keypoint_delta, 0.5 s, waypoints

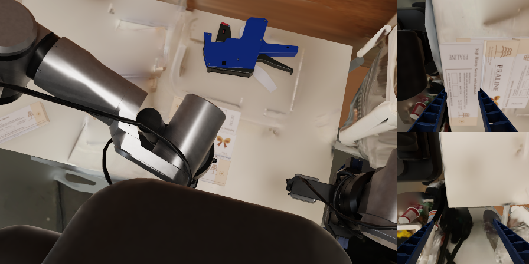R 265 798 10, 0 100 0, 25 0 97, 99. L -13 817 88, -1 100 0, 25 0 97, 47. Camera 915, 0 98 19, 100 0 0

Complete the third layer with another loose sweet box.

R500500500500500495502500504 L500517499498499496501499505
